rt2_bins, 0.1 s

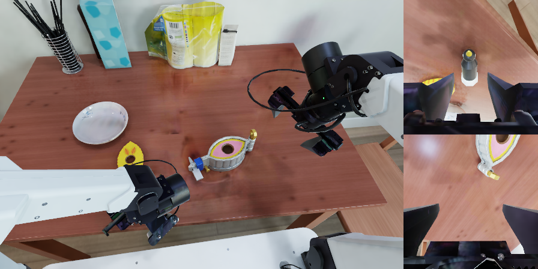R 275 -281 191, 34 3 -94, 77 57 29, 87. L 198 122 47, 41 37 -83, -66 75 0, 42. Camera -35 -37 623, 59 -6 -80, -11 -99 0

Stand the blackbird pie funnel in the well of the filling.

0 128 128 128 128 128 128 0 130 129 124 128 129 129 133
